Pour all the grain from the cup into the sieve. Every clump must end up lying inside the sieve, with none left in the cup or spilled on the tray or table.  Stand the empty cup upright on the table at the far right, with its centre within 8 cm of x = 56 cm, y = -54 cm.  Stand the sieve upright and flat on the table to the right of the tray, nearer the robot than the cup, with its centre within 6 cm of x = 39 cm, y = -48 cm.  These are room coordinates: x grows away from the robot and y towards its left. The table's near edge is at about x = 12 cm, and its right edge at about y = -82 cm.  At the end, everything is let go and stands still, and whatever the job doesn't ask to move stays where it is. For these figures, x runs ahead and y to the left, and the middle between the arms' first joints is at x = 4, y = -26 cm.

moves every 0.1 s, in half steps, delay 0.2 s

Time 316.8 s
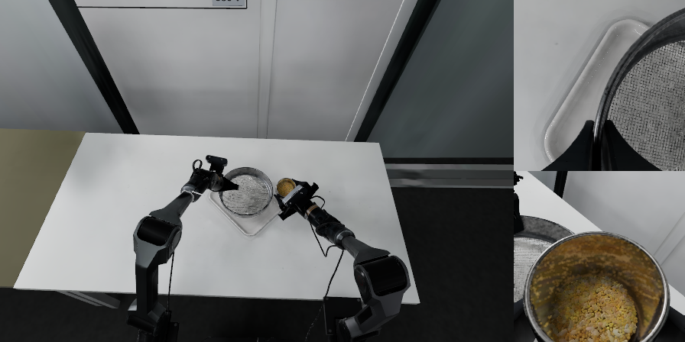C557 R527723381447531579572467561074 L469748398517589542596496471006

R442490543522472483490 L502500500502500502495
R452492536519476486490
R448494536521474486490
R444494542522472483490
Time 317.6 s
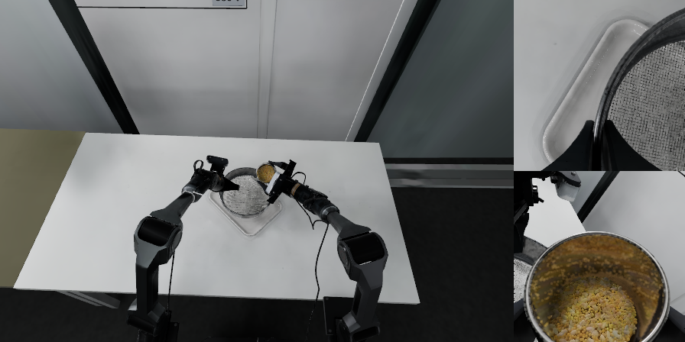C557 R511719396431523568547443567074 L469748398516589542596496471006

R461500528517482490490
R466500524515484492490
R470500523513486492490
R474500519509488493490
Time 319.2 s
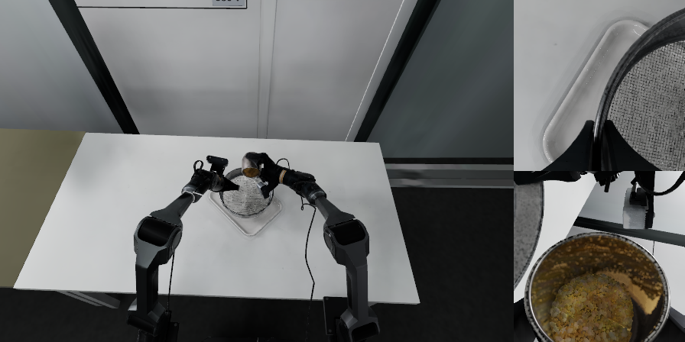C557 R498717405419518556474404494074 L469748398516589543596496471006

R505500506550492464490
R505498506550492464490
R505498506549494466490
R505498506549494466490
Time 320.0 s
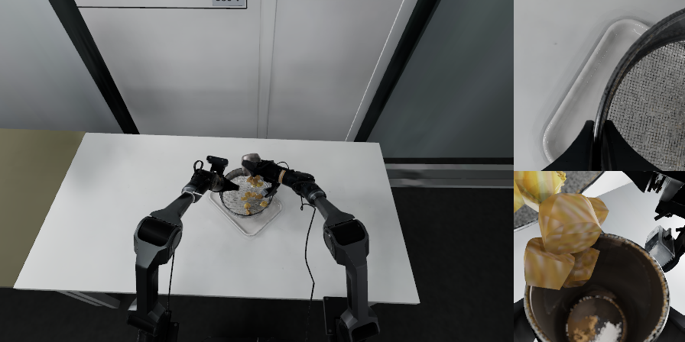C557 R497716404418517555448438442074 L469749397516589543596497471006

R504492500546498483490
R504494500546498483490
R504496500531500489490
R504504500513500494490
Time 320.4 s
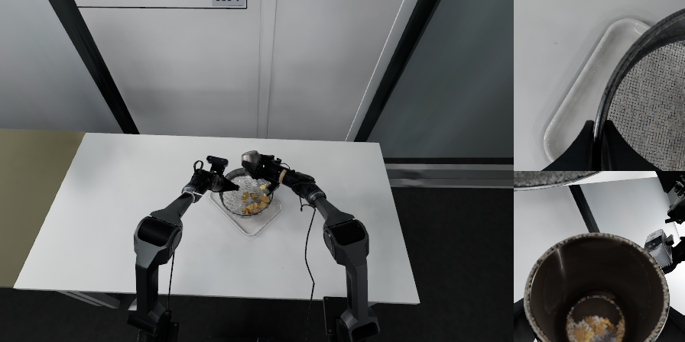C557 R497713404418509556445462426074 L469749397516589542596497471006

R506510499
R506512499
R504512500
R504514500
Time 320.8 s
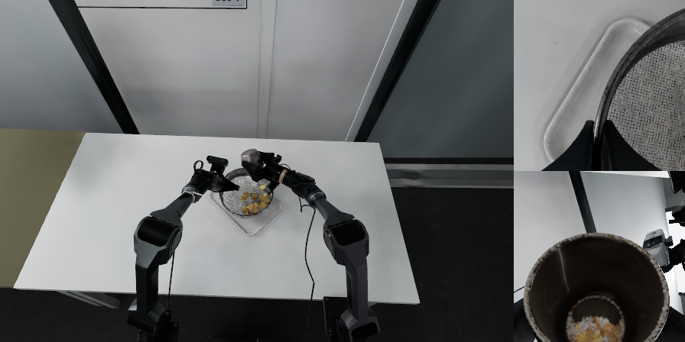C557 R497712404417507556445469423074 L469749397516589542596497471006

R504512500
R502508500
R502504502
hold
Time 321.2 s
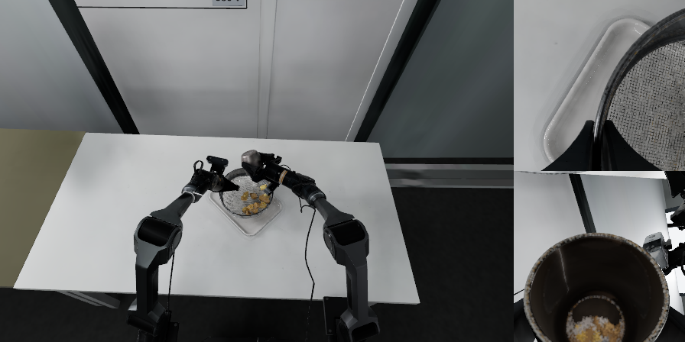C557 R497713403417508556445468423074 L469749397516589542596497471006

hold
R500502502462504524490
R500502502425508551490
R500502502397510570490
R500502502388510577490
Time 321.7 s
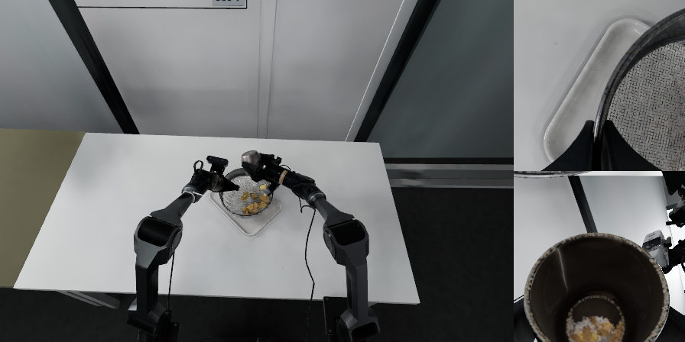C557 R497713404418507556448450431074 L469749397516589542596497471006

R500502502386510579490
R502500502386508579490
R502498502386508579490
R502496502386508581490
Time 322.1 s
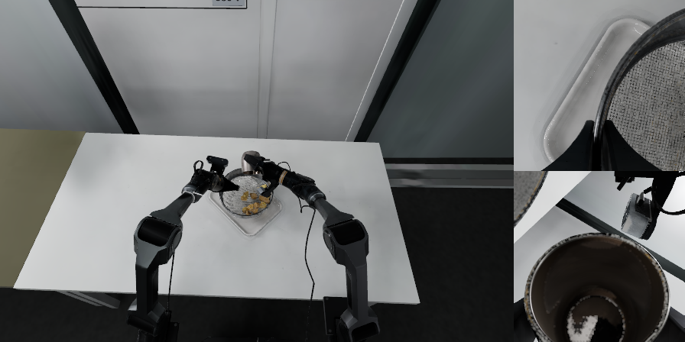C557 R498714405419508558478404482074 L469749397516589542596497471006

R502496502386508581490
R502494502386508581490
R535500504414518560490
R565506505440526537490
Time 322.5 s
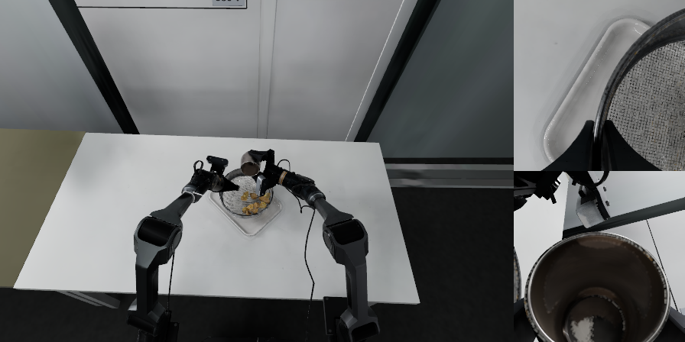C557 R498716405419509558523413545074 L469749397516589542596497471006

R589510504460532521490
R597508507468536516490
R573502508479528512490
R571502506479528512490
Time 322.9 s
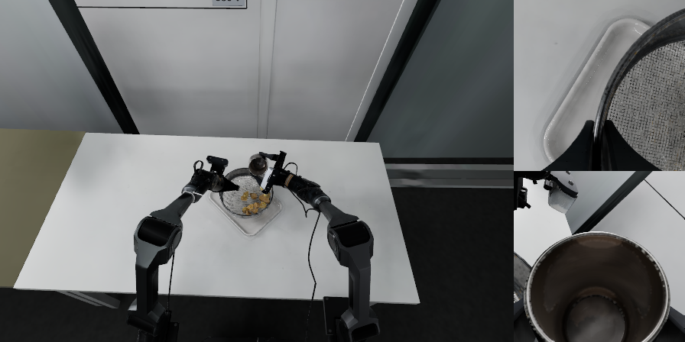C557 R509720404427514567544436562074 L469749397516589542596497471006

R577506506477530513490
R563504503481524510490
R571508504481526512490
R579510503479530514490
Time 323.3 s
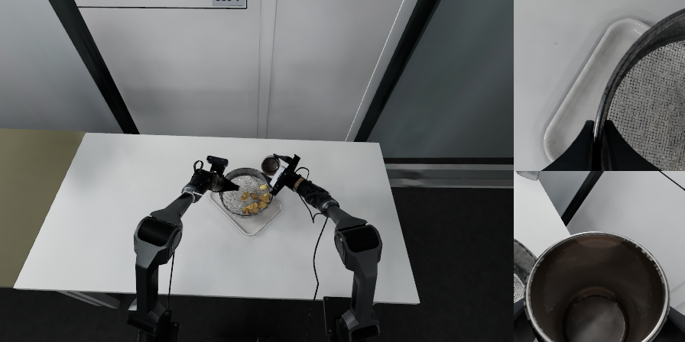C557 R520722404437519575557446562074 L469749397516589543596497471006

R565506503483524512490
R571510504481526512490
R577514504479530512490
R567512503483526512490
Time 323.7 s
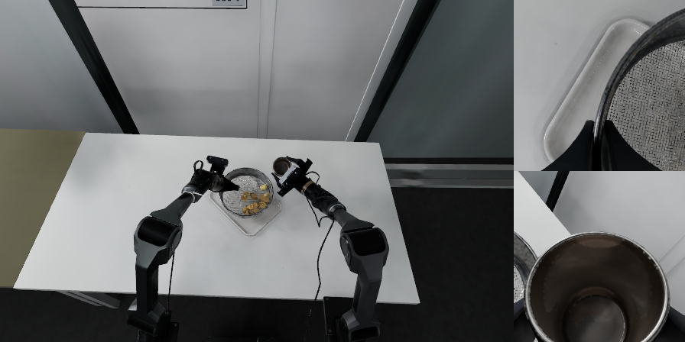C557 R530725404446523581568456558074 L469749397516589543596497471006

R573516502483528512490
R577520502481528514490
R566516501483524512490
R570522500483526512490
